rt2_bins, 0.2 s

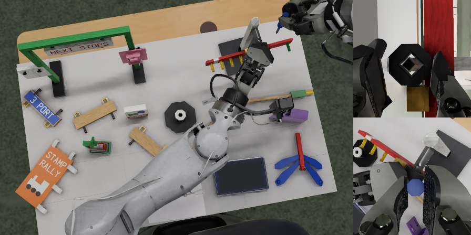R 539 -257 319, 36 57 -74, 61 -74 -28, 12. L 507 -222 204, 77 -64 0, 0 0 -100, 33. Camera 225 27 1186, 17 -3 -99, -17 -98 0

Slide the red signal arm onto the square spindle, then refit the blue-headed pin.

0 128 128 128 128 128 128 255 132 129 128 128 128 128 231
